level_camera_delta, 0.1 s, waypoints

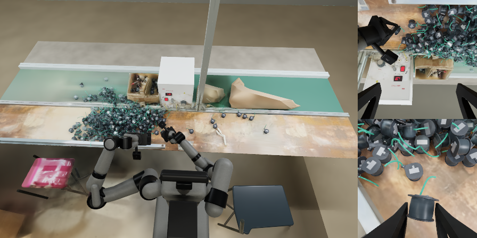R -119 1243 626, -50 73 46, 67 0 74, 32. L -223 980 471, 3 83 56, -100 1 4, 89. Camera 1326, -1 86 52, 100 1 0

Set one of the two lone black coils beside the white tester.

R535499503500500500493
